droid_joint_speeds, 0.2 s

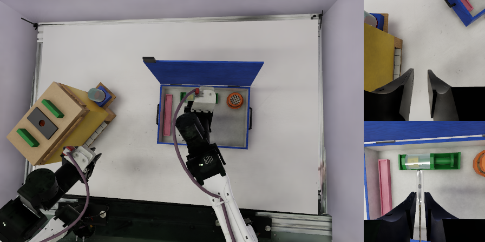R joints 28 92 71 -23 13 27, 396 -136 141, 72 10 -69, -3 -99 -17, 12. L joints -32 60 60 -41 -2 8, 257 159 223, 66 -36 -66, -58 -80 -14, 21. Camera 327 -194 896, 5 13 -99, 4 -99 -13

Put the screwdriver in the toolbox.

[0.18, 0.20, 0.14, 0.06, 0.06, 0.12, 1.00, 0.00, 0.00, 0.00, 0.00, 0.00, 0.00, 0.80]
